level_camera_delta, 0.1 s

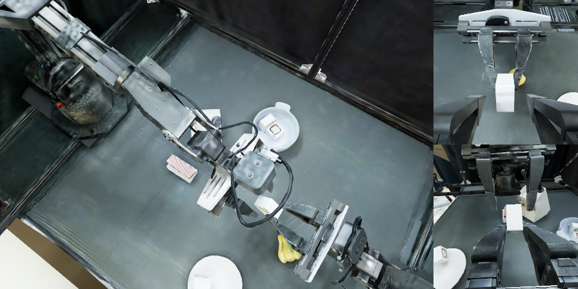R 109 545 63, -83 9 55, 56 1 83, 21. L 81 523 81, 65 62 -45, -56 -1 -83, 47. Camera 706, 0 94 35, 100 0 0

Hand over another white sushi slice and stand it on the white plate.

R510505474496495497487 L487486515503500501501
